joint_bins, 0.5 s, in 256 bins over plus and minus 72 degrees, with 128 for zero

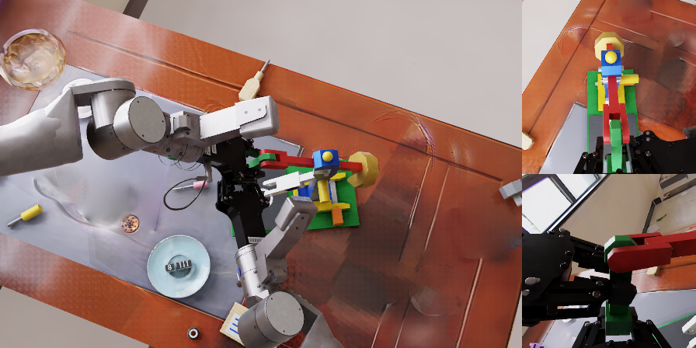R joints 27 25 -80 -104 64 -19 -41, 413 108 175, 81 55 -21, 34 -73 -59, 26. L joints -91 57 101 -113 -76 41 -11, 426 75 226, 27 -56 -78, -90 -43 0, 27. Camera 149 -37 1093, 29 11 -95, 35 -94 0

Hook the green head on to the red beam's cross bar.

128 128 128 128 128 128 128 43 128 128 128 128 127 127 129 0
